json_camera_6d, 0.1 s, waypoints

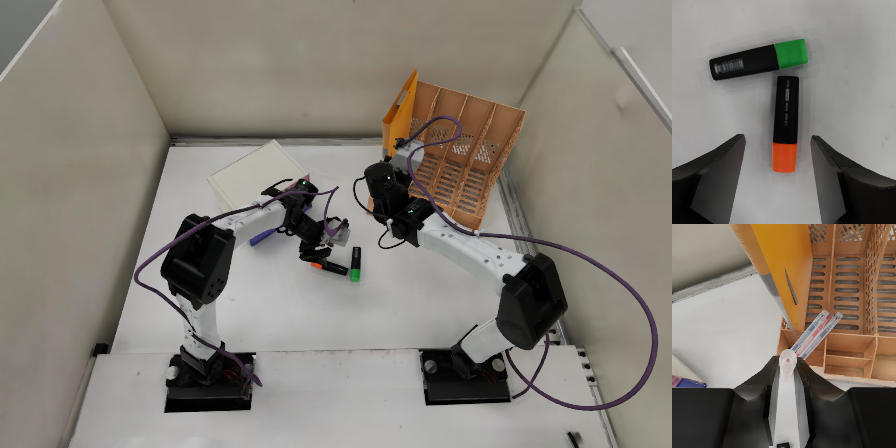R 131 -117 911, 20 -63 75, 95 32 2, 10. L -22 78 996, 67 53 52, -28 83 -49, 56. Camera 969, 1 -52 -85
{"right": {"position": [0.131, -0.117, 0.911], "rotation": [0.250, -0.706, -0.662, 0.948, 0.319, 0.017], "gripper": 0.010}, "left": {"position": [-0.022, 0.078, 0.996], "rotation": [0.687, -0.187, -0.703, -0.275, 0.827, -0.490], "gripper": 0.056}}

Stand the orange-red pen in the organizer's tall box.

{"right": {"position": [0.152, -0.163, 0.928], "rotation": [0.316, -0.611, -0.726, 0.869, 0.494, -0.037], "gripper": 0.000}, "left": {"position": [-0.023, 0.089, 1.001], "rotation": [0.691, -0.172, -0.702, -0.317, 0.801, -0.508], "gripper": 0.058}}
